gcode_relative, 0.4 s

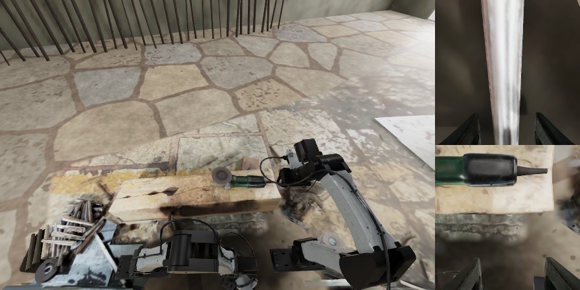R 241 -258 361, 29 16 -94, 3 -99 -16, 47. L -55 -49 18, -24 -12 -96, -82 56 13, 41. Camera -102 43 1002, 65 -4 -76, -4 -100 2

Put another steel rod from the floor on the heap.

T1 G91 G1 X0.0 Y0.0 Z0.0 A0.0 B0.0 C0.0 S47.9
T2 G91 G1 X-1.9 Y-1.9 Z5.8 A-0.2 B0.5 C-0.7 S36.2
